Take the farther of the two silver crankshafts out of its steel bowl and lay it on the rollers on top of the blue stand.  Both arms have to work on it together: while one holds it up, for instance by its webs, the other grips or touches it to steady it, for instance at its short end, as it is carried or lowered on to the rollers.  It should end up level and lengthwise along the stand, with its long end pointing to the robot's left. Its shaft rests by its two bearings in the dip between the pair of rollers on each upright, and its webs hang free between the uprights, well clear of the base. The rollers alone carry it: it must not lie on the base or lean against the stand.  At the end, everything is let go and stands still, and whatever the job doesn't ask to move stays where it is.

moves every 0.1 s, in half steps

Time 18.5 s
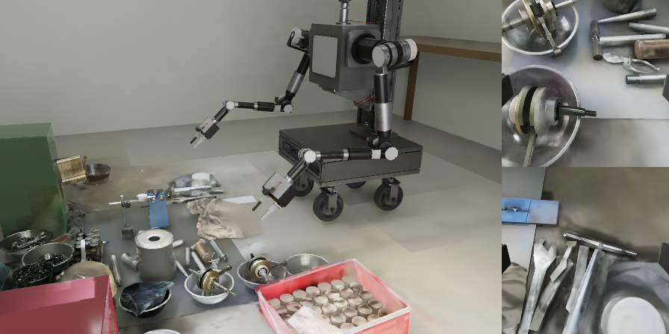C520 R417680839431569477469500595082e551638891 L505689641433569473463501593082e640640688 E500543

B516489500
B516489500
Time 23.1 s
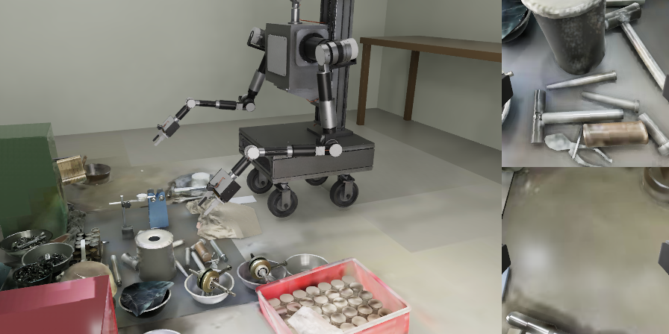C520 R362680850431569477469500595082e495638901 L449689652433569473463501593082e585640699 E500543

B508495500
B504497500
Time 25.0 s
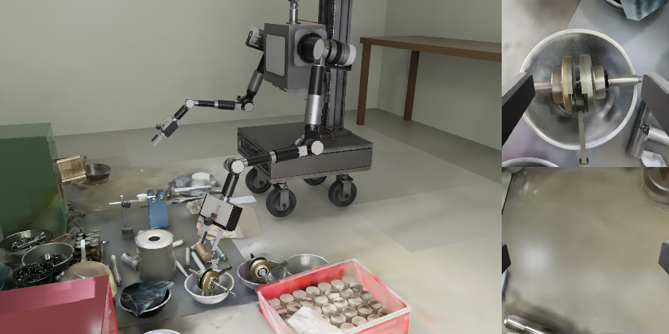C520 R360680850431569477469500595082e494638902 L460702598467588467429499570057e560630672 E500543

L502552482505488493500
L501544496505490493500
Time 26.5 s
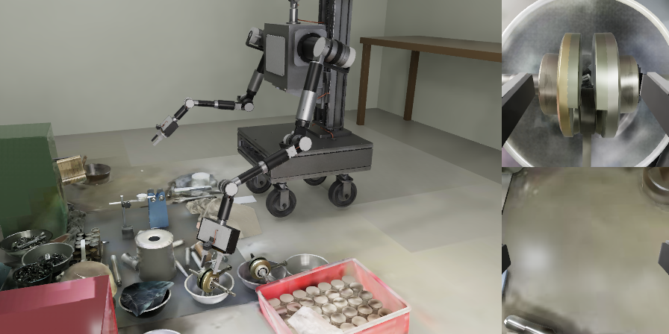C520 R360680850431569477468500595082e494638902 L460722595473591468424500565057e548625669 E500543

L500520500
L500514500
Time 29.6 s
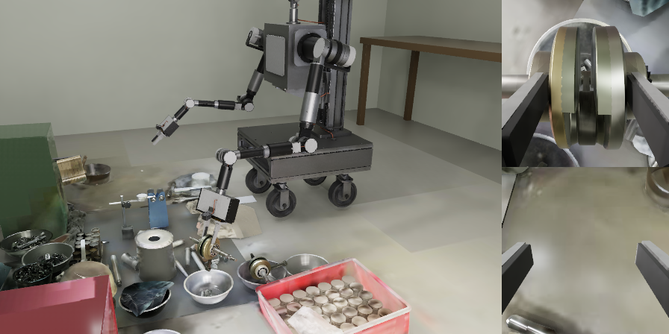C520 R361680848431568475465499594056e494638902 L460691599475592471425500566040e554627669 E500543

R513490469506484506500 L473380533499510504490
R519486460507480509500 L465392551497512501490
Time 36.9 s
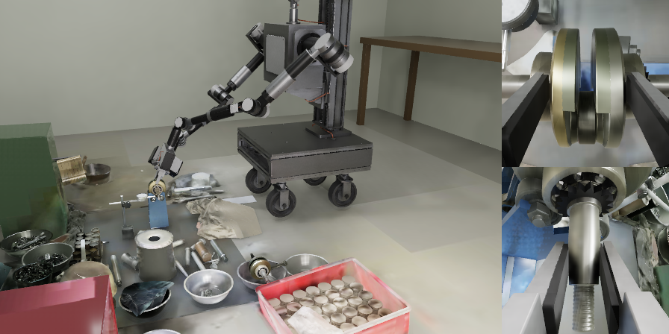C520 R383701749471559425424438480015e465621861 L388693734460591489474500596040e498598714 E500543

hold
hold
R500500500500500500525 L500502500500500500520
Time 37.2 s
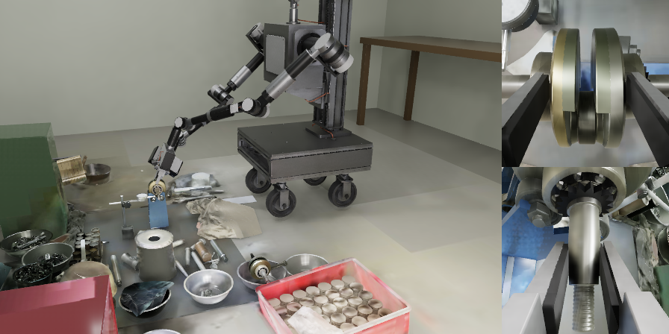C520 R383701749471559425424438480025e465621861 L388692734460591489474500597044e498598714 E500543

R500500500500500500525 L500502500500500500520
R500500500502500501505 L501500503500500500512
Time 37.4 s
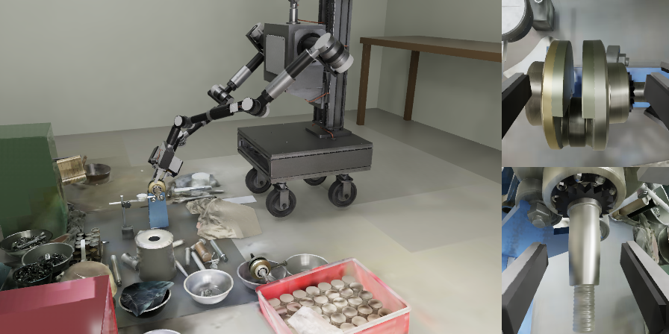C520 R383701749471559425424438480040e465621861 L386691735459591490475499597061e498598714 E500543

L504506499
L501504498
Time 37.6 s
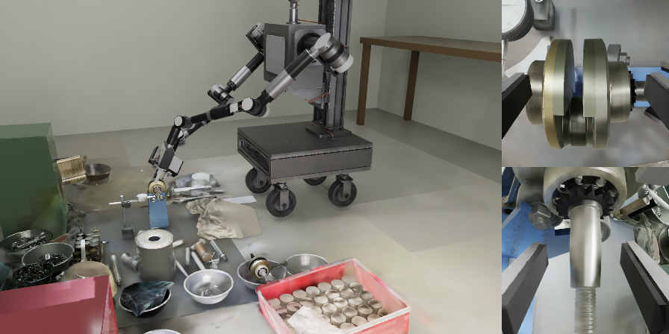C520 R383701749472560425424439480040e465621861 L386691735459591489475500597061e498598714 E500543

hold
hold
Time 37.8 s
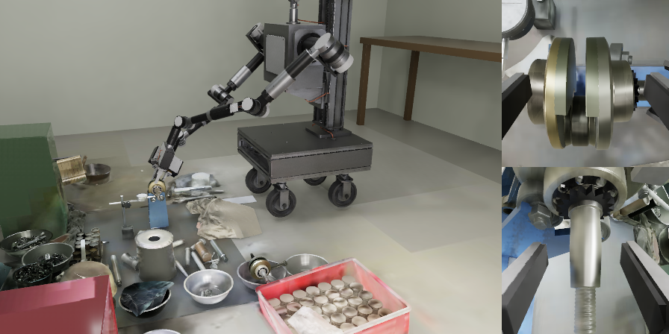C520 R383701749472560425424439480040e465621861 L386691735459591489474500597061e498598714 E500543

hold
R502498505 L504494499
R505494510 L506488500
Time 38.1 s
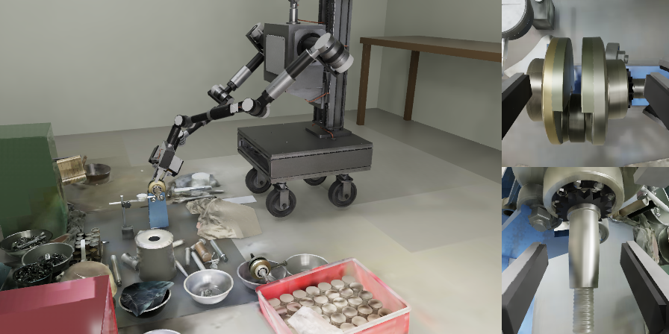C520 R383700749471560425424439480040e465622863 L387690735459591490475500597061e499599713 E500543

R507486522 L513474505
R510478531 L520460505
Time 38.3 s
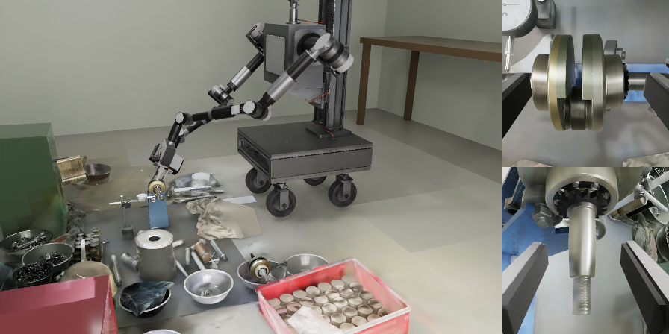C520 R384698752471560425423439481040e465624868 L389686736459591489475500597061e500601710 E500543

R513474541 L523450506
R515470548 L528442506
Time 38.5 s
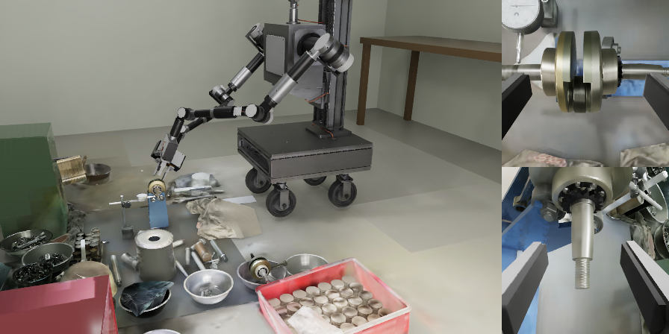C520 R385696755471560425423439481040e465626874 L391682736459591489475500597061e502603707 E500543

R515470548 L525442507
R514470545 L525444507
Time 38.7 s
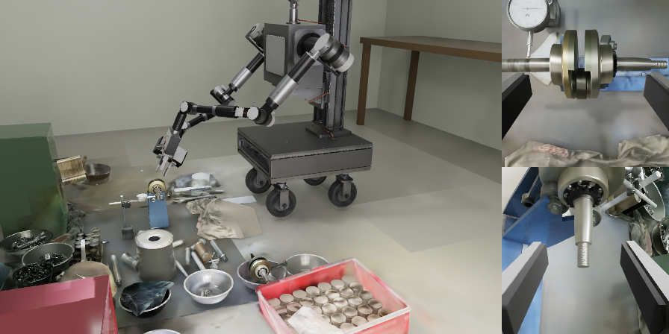C520 R388691761471560425424439480040e466628883 L394673737459591489475500597061e504605704 E500543

R509478533 L520458505
R506484524 L511472504
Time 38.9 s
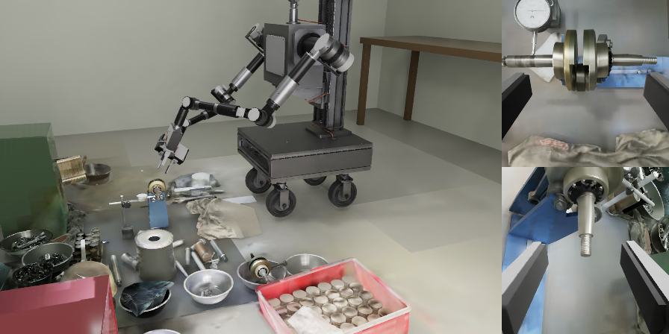C520 R389690763471560425424438480040e466629887 L396670738459590489475500597061e505606702 E500543

R504494512 L506488502
R501500504 Le504508506
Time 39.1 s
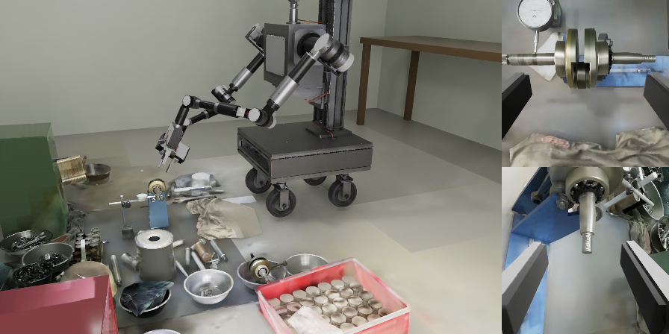C520 R390689765472560425424438480040e467629889 L397668737459591489475500597061e505607702 E500543

Le504506508
hold
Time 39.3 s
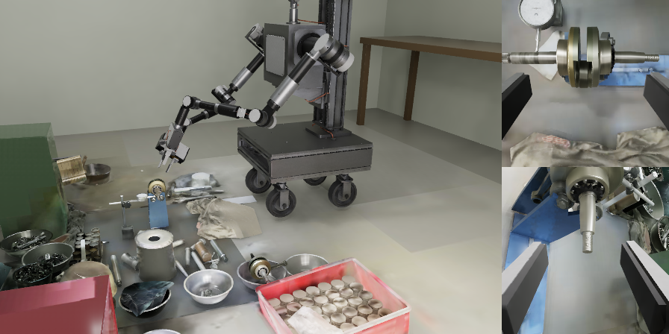C520 R390689765472560425424438480040e467629889 L397669737459591489474500597061e505607703 E500543

hold
hold
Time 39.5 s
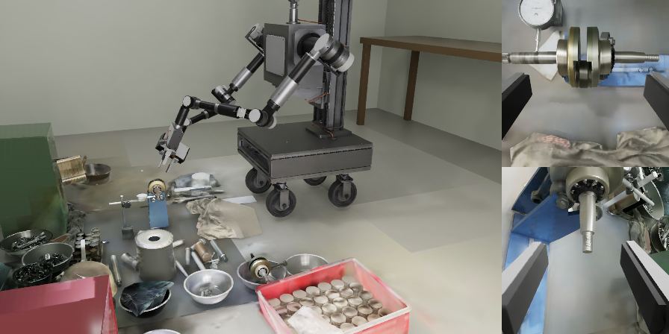C520 R390689765472560425424438480040e467629889 L397669737459591489474500597061e505607703 E500543

hold
hold
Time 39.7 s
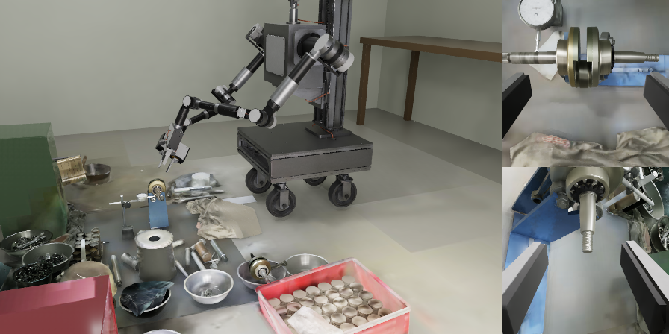C520 R390689765472560425424438480040e467629889 L397669737459591489474500597061e505607703 E500543

hold
hold
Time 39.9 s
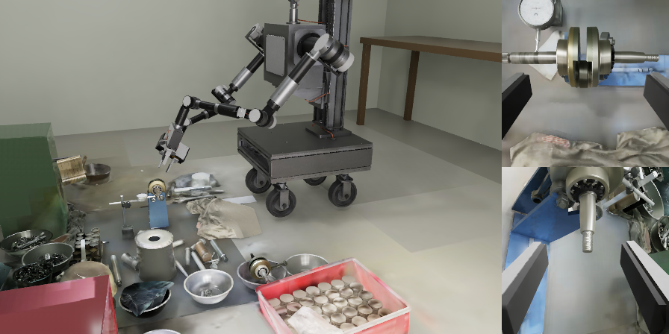C520 R390689765471560425424438480040e467629889 L397669737459591489474500597061e505607703 E500543

hold
hold
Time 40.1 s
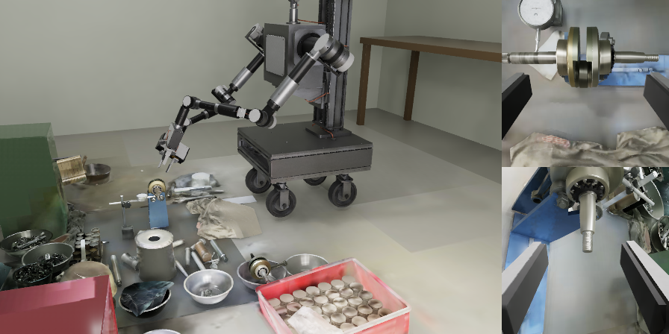C520 R390689765471560425424438480040e467629889 L397669737459591489474500597061e505607703 E500543

hold
hold
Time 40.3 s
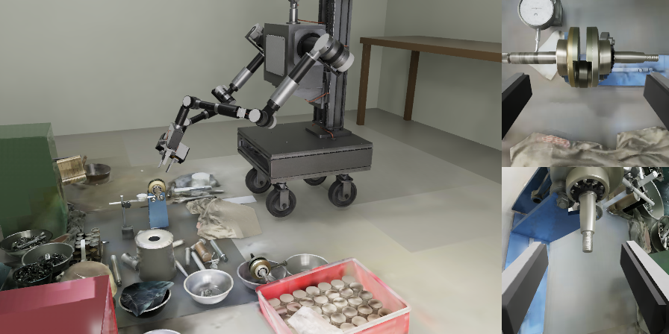C520 R390689765471560425424438480040e467629889 L397669737459591489474500597061e505607703 E500543

hold
hold
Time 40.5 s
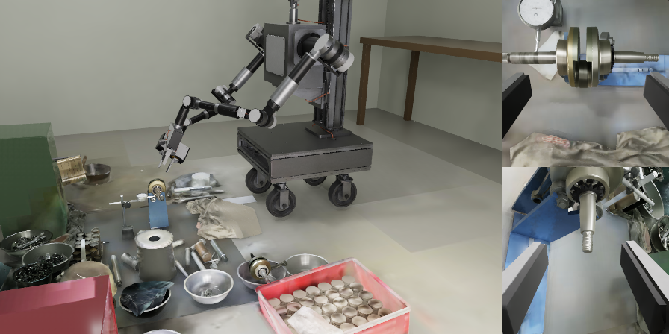C520 R390689765471560425424438480040e467629889 L397669737459591489474500597061e505607703 E500543

done
